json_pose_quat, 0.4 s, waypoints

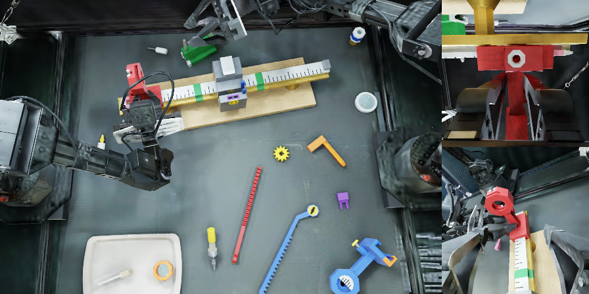R 265 62 222, -28 93 -25, 87 14 -46, 65. L 176 182 111, 95 19 -23, -19 98 2, 18. Camera -171 13 885, 27 -1 -96, -3 -100 0
{"right": {"position": [0.265, 0.062, 0.222], "rotation": [0.567, -0.613, -0.499, -0.233], "gripper": 0.065}, "left": {"position": [0.176, 0.182, 0.111], "rotation": [0.617, -0.070, 0.781, 0.067], "gripper": 0.018}}

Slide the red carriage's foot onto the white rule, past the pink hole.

{"right": {"rotation": [0.567, -0.613, -0.499, -0.232]}, "left": {"position": [0.178, 0.163, 0.111], "rotation": [0.612, -0.072, 0.786, 0.058], "gripper": 0.000}}
